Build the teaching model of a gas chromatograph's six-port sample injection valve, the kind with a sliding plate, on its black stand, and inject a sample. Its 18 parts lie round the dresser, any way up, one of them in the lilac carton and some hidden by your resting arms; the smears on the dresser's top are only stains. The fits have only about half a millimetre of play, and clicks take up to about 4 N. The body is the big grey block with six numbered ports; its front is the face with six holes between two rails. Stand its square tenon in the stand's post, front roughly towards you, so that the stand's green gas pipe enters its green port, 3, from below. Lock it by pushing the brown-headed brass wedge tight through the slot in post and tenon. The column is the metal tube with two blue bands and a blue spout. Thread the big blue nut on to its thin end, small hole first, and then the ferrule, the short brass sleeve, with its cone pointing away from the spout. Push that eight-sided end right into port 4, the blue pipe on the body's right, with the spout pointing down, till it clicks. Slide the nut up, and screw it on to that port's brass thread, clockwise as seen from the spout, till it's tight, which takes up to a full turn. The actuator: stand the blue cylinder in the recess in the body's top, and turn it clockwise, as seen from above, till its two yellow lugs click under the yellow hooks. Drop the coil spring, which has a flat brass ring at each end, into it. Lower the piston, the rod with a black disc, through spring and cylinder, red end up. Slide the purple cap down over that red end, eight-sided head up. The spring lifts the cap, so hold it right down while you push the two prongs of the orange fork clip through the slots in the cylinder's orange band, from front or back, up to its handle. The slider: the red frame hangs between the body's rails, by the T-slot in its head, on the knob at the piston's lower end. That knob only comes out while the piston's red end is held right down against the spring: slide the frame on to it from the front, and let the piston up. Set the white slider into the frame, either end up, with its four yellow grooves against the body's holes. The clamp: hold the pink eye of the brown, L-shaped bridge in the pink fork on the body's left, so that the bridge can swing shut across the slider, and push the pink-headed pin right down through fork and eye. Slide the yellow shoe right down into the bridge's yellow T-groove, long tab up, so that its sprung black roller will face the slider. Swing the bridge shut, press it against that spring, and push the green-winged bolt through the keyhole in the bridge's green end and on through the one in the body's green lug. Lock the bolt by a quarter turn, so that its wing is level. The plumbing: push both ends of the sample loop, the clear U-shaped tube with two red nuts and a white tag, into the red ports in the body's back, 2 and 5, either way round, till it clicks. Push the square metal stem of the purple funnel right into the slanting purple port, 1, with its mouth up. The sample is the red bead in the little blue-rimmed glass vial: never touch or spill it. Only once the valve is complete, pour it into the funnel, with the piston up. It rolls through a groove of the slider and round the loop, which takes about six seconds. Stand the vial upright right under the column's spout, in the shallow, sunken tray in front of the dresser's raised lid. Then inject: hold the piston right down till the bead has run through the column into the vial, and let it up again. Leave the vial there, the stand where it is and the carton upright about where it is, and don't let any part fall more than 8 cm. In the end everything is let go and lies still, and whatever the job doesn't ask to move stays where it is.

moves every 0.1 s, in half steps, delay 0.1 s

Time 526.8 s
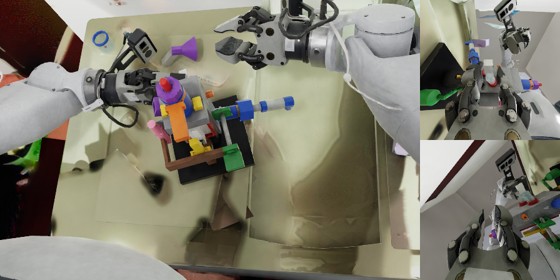C566 R464655352404508525491581441022e546629264 L448676343600501495501400505026e366624290

L492500511
L492500511
L493500513
L494500515
L479500515
L468498517
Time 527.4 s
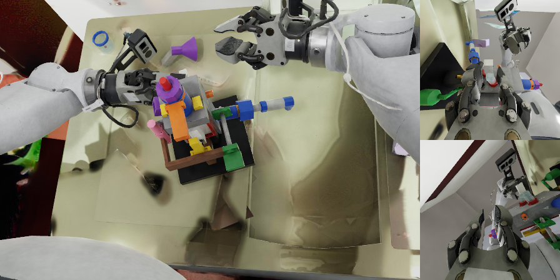C566 R464655352404508525491581441022e546629264 L448676343600501495501400505026e366624290

L463500517500494500500
L469500515500494500500
L473500513500494503500
L475498514
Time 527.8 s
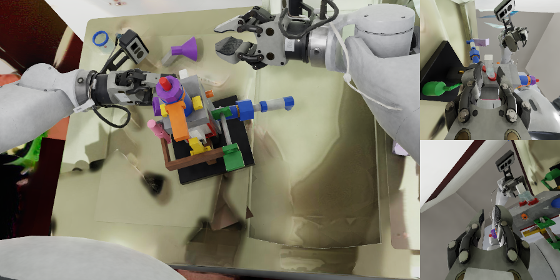C566 R464655352404508525491581441022e546629264 L443676343600501496501400505026e365624290

L478498514
L479498512
L478498514
L482500514
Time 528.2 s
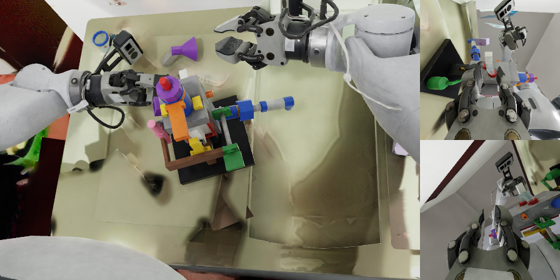C566 R464655352404508525491581441022e546629264 L440676343600501496502400505026e363624289

L489500515e502506494
L492498514
L492496514
L492498511
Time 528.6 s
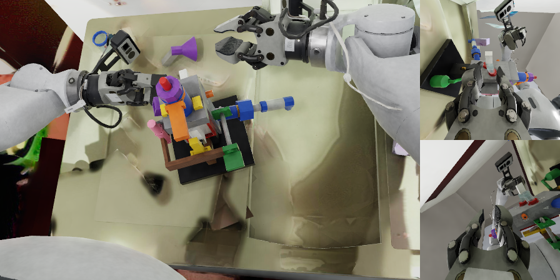C566 R464655352404508525491581441022e546629264 L439676344600502496502400504026e363624289

L492500511
L493500513
L493500513
L493500513
L492500511
L492500511
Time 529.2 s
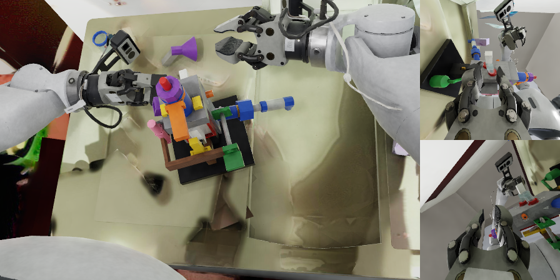C566 R464655352404508525491581441022e546629264 L439676344600501496502400505026e362624288

L493500510
L496498509
L496498509
L495498506
L495500506
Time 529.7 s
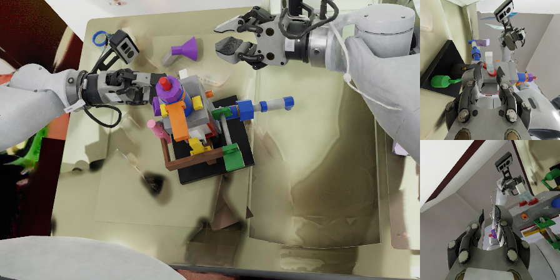C566 R464655352404508525491581441022e546629264 L439676344600502497502400505026e362624288

L494500508
L494500508
L497498508
L497498508
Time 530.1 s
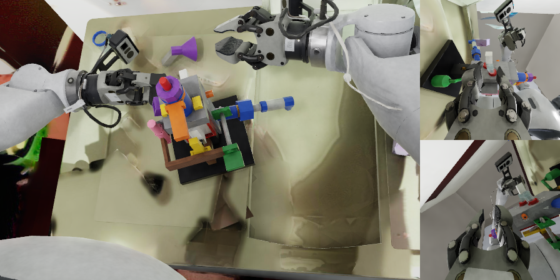C566 R464655352404508525491581441022e546629264 L439676344600502497502400505026e362624288

L495498506
L494500508
L494500508
L497500508
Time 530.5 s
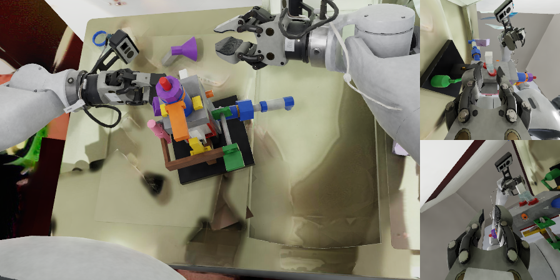C566 R464655352404508525491581441022e546629264 L439676344600502497502400505026e362624288

L497498508
L497498508
L495504516489488505515
L491510526477478511515
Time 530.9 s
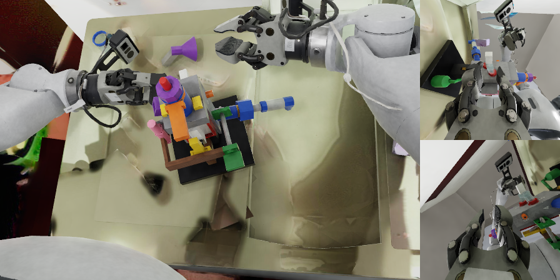C566 R464655352404508525491581441022e546629264 L439677345600502498502400506029e361624288

L488512523474476516509
L490508525474478516500
L492506524475478514500
L491508526475476514500
